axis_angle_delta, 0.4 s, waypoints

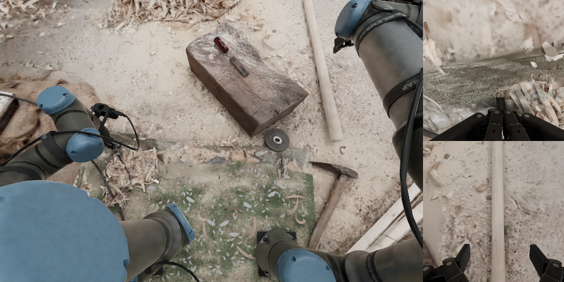R 689 -481 187, 25 0 -97, 0 -100 0, 88. L 359 372 37, -15 -3 -99, -26 -96 7, 0. Camera 187 -4 752, 28 1 -96, 1 -100 0

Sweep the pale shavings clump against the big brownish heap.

right position: 0.0 0.0 0.0
left position: 0.2 -3.1 1.6; rotation: 0.08 0.19 -0.98 2.2; gripper: 4.0
